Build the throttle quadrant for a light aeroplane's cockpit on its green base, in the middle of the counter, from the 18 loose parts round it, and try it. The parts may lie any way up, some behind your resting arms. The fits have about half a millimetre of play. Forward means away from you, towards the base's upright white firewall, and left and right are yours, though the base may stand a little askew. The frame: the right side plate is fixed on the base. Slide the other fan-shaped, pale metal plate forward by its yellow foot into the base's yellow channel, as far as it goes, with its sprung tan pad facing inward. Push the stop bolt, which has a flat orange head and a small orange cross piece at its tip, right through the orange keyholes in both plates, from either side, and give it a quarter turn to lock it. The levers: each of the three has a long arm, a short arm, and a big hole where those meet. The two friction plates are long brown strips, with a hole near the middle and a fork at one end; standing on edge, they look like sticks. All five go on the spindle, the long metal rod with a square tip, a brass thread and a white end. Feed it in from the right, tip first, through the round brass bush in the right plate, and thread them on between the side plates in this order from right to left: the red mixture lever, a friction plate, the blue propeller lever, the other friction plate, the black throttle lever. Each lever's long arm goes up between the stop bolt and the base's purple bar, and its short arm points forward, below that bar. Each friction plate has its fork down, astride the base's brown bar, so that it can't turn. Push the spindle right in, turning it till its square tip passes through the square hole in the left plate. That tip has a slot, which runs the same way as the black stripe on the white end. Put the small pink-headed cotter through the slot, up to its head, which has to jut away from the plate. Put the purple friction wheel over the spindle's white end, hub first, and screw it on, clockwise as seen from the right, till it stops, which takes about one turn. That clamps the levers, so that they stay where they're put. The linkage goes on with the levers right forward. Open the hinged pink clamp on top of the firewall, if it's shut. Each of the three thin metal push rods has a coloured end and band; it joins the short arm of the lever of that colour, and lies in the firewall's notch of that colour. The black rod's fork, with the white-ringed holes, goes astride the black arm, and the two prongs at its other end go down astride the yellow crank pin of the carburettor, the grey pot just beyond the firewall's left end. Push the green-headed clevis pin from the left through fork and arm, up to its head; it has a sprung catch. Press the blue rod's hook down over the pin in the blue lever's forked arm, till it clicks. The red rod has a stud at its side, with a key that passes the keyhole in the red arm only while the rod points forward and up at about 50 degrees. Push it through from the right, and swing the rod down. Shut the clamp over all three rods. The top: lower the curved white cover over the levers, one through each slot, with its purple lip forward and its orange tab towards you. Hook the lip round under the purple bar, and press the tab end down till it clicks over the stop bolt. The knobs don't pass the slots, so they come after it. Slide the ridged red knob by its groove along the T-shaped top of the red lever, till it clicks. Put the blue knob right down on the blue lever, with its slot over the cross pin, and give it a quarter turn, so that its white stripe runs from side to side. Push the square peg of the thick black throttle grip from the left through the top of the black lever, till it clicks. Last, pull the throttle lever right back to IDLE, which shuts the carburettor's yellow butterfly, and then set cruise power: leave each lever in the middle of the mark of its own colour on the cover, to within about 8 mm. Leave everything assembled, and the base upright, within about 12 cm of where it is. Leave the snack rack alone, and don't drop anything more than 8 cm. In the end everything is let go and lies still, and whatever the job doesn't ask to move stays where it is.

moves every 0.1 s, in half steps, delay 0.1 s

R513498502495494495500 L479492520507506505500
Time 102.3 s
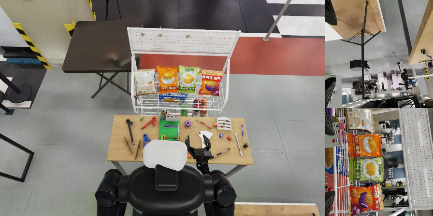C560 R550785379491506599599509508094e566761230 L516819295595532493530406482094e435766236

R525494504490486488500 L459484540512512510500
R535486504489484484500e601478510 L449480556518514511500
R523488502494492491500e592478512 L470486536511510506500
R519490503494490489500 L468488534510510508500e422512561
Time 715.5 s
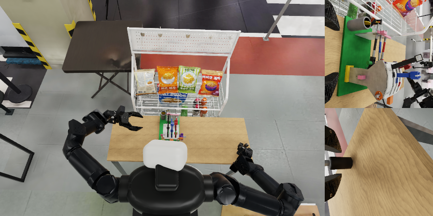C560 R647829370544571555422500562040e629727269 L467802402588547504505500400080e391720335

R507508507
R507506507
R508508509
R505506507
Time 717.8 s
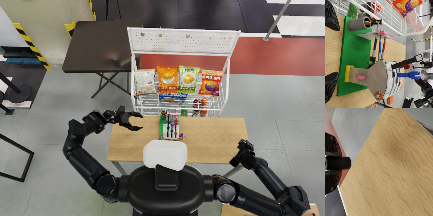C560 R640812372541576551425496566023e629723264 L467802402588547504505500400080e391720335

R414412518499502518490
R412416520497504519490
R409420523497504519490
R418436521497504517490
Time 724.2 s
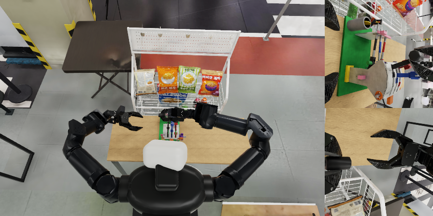C560 R495776402431565532504460592023e609709338 L467802402588547504505500400080e391720335

R495500497
R497500496
R497500496
R497498496
R497498496
R495498497
R495498497
R495498497
R495500497
R495498497
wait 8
R504504501
R509510502498500498490
R509510502
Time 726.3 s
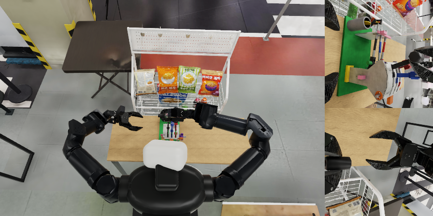C560 R495776401431565531503461592023e609709338 L467802402588547504505500400080e391720335

R507506503
R504504499
R504504499
R504502499
R504502499
R502504500
R502504502
R502502502
R502502500
R502502500
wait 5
R502502502
R503502504
hold
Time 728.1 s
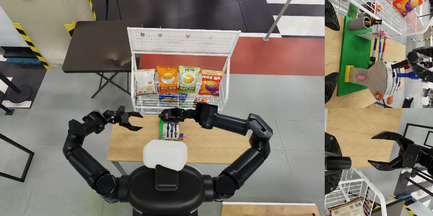C560 R495777401431566531503461592023e609710338 L467802402588547504505500400080e391720335

hold
hold
hold
R500500500
R500500498
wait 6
R506500499
R512500500
R512500500
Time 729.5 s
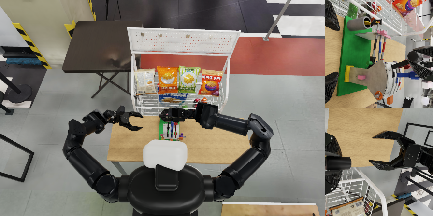C560 R496777402431566531504461592023e610710337 L467802402588547504505500400080e391720335

R510500498
R512500498
R512500500
R514500499
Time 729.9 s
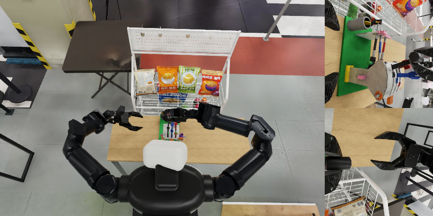C560 R499777401431566531504461592023e611710336 L467802402588547504505500400080e391720335

R516500499
R514500499
R506500499
R504502501
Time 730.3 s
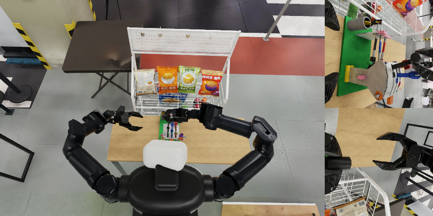C560 R501777401431566530504461592023e613709334 L467802402588547504505500400080e391720335

R505502503
R505502503
R504502501
R505502503
R505502503
R505502503
R505502503
R505502503
R500502502
R494500503500500502490
R494500503
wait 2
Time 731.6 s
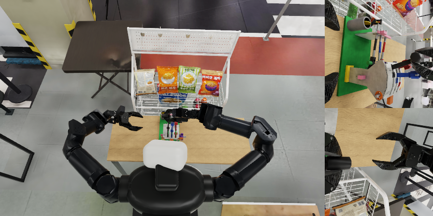C560 R500777401431565531504461592023e613710334 L467802402588547504505500400080e391720335

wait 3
R498492480514500499490
R499486460526500499490
R496486444530498498490
R495488442530498498490
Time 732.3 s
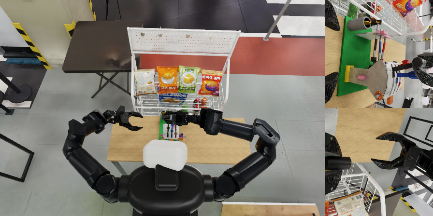C560 R500775397431561540504449586024e616710331 L467802402588547504505500400080e391720335

R495492440528498499490
R495494440528498499490
R495498440528498499490
R495502438528498499490
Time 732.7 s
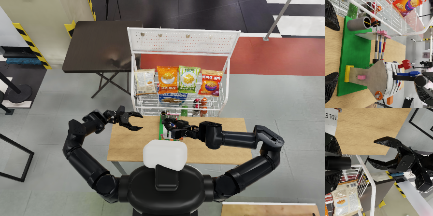C560 R500773388432551553504430572024e620712325 L467802402588547504505500400080e391720335

R496504458516498499490
R495506462512498500490
R500506469518500499490
R497508460514498499490
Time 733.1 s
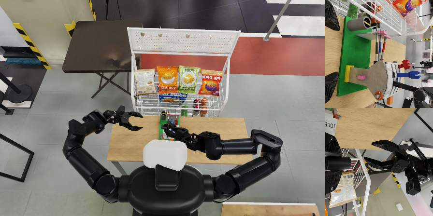C560 R500773380432542560503420559023e621714324 L467802402588547504505500400080e391720335

R497508474508500499490
R498508480506500499490
R500506480508500499490
R500508478508500499490
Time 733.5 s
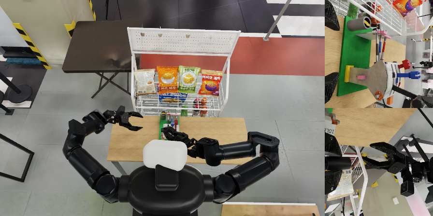C560 R499773376432537564503415552024e620717324 L467802402588547504505500400080e391720335

R498508480508498499490e494500509
R498508480506498499490e494500509
R501508484508500499490
R501506486
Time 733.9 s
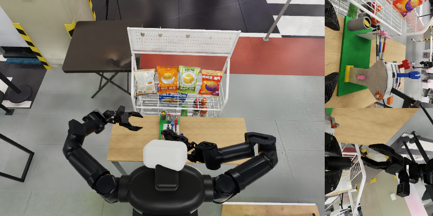C560 R499774373432533566502412547024e619718325 L467802402588547504505500400080e391720335

R500506488
R501504496
hold
hold
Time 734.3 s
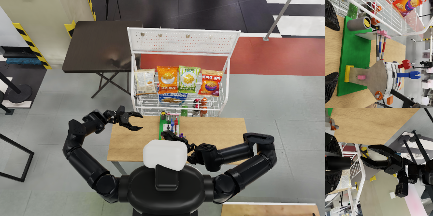C560 R499775371432532566502411545024e618719326 L467802402588547504505500400080e391720335

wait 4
R501504494504500499490
R500506488508500501490
R497508484508500501490
R499508484508500499490
R500506488
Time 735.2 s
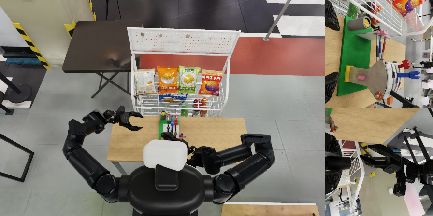C560 R499775369432528568503408540024e617721327 L467802402588547504505500400080e391720335

R500506488504500499490
R500506488508500499490
R497510482508500499490
R500500500500500500490
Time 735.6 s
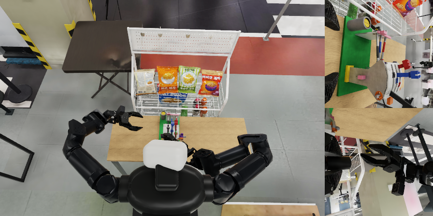C560 R499775368433524570502406534024e616723328 L467802402588547504505500400080e391720335

R500500500500500500490
R500498500
hold
hold
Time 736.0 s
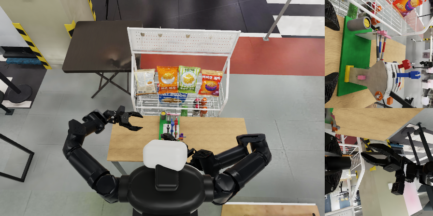C560 R499775368433523571502406533024e615723329 L467802402588547504505500400080e391720335

hold
R499494514490500500490
R500490531480500502490
R504486546478500502490
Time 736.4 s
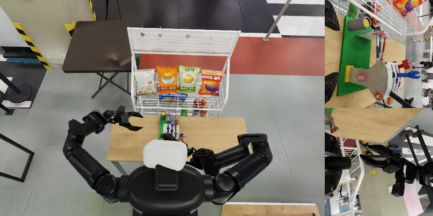C560 R499775369433528568502408539024e616722328 L467802402588547504505500400080e391720335

R505486550478502500490
R507488551480502500490
R507490550480502500490
R508492553478502500490
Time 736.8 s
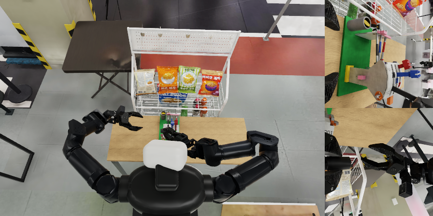C560 R499773376432539562502416555024e620715325 L467802402588547504505500400080e391720335

R506494552478502500490
R509498549482504499490
R505500538484502499490
R504500532486500501490
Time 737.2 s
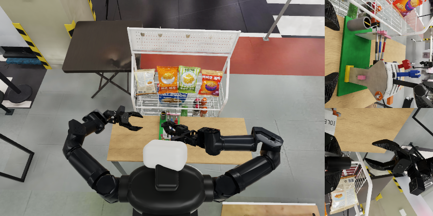C560 R499773385432548555503426568024e620712325 L467802402588547504505500400080e391720335

R504500520492500501490
R503500518494502499490
R501500516492500499490
R504500520492500499490
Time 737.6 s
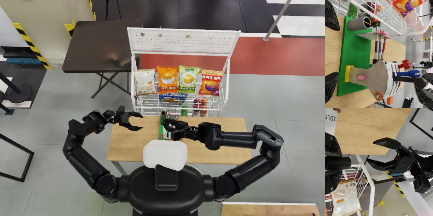C560 R499773388432553551503432573024e619710327 L467802402588547504505500400080e391720335

R504502520492502499490
R501502518492502499490
R503500514
R502500510
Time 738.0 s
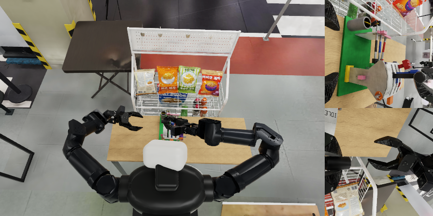C560 R500773391432555549503436577024e618710328 L467802402588547504505500400080e391720335

R501498506
hold
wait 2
R500498502500500500514
R500498502500500500508
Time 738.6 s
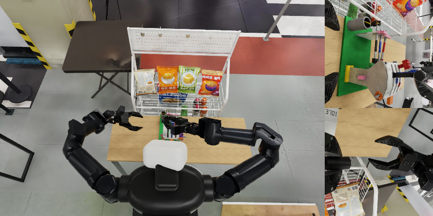C560 R500774392432556549503436577024e618710328 L467802402588547504505500400080e391720335

R500498502500500500506
hold
hold
hold
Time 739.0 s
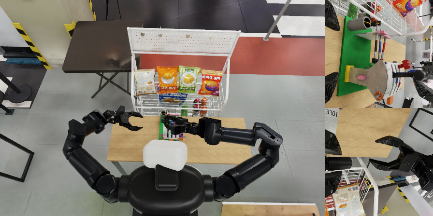C560 R500774392433556548503437577030e619709327 L467802402588547504505500400080e391720335

hold
R503478485
R506458468
R508454466496498503500
R511462473491498506500
R521478494481500508500
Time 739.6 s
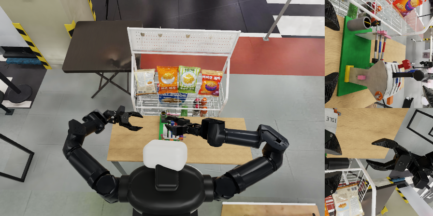C560 R502767386432557546503439579030e621707323 L467802402588547504505500400080e391720335

R528488507473498509500
R534492520471500509500
R534494520470502512500
R532496517468502512500
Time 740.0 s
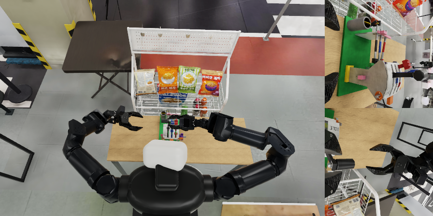C560 R507765386427560533505457590031e624706319 L467802402588547504505500400080e391720335

R531500513467502510500
R528500509467500510506
R526500509468500512506
R525500512468500512507
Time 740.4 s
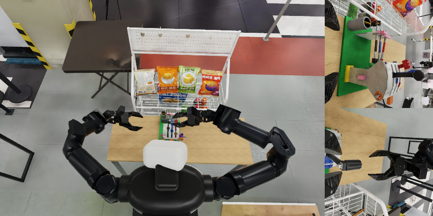C560 R513765387422560517507482598033e624706319 L467802402588547504505500400080e391720335

R525502512467500510500
R528510517469500510505
R528522519467500510500
R531544523467502508500
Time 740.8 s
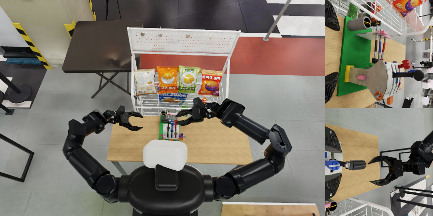C560 R518765388417556501506507600039e622708322 L467802402588547504505500400080e391720335

R529554525471502507500
R524546520479502506500
R519540517487502505500
R514534512489500504500
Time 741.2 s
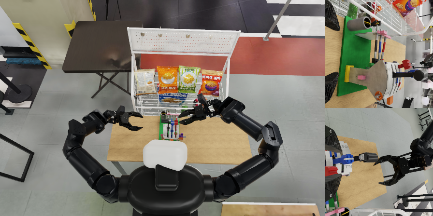C560 R523773393414550491505526596040e618711328 L467802402588547504505500400080e391720335

R512532508488500502500e483506519
R510524508490500502500e485504517
R510520508494500501500
R507518507494500501500
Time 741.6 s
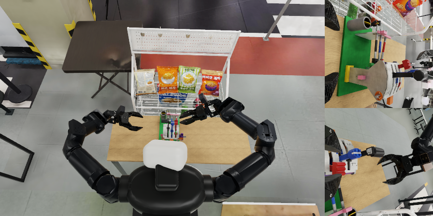C560 R525778394413548488504533594040e615713332 L467802402588547504505500400080e391720335

R505518503494500501500
R505516503494500501500
R507516503494500501500
R505514503
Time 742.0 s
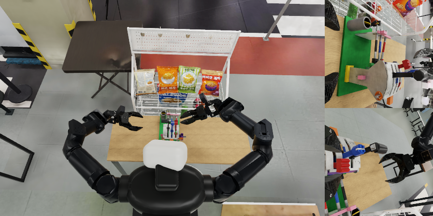C560 R526781395413546486504537593040e613715333 L467802402588547504505500400080e391720335

R502508500
R500504498
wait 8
R489506498
R481512497
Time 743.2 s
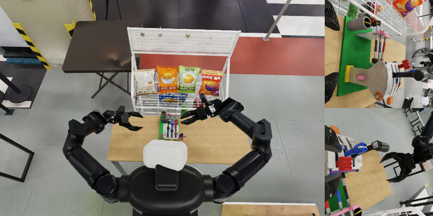C560 R526783396413546485504537593040e612716334 L467802402588547504505500400080e391720335

R479512496498500500500
R489506496
R491506498
R489508498
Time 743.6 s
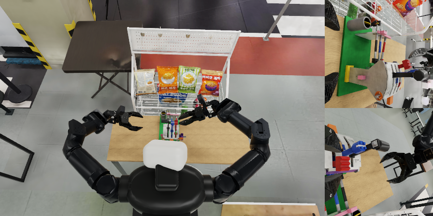C560 R523784395412546485504538592040e611717335 L467802402588547504505500400080e391720335

R487508496
R489506498
R489506498
R487506498
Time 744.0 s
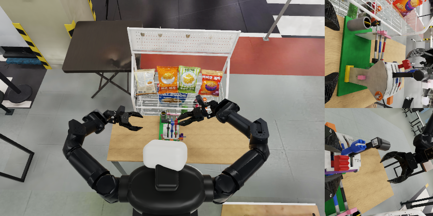C560 R521786395412546485504538592040e611717336 L467802402588547504505500400080e391720335

R491502498
R496500499
R500500500500500502460
R500500500500500502460
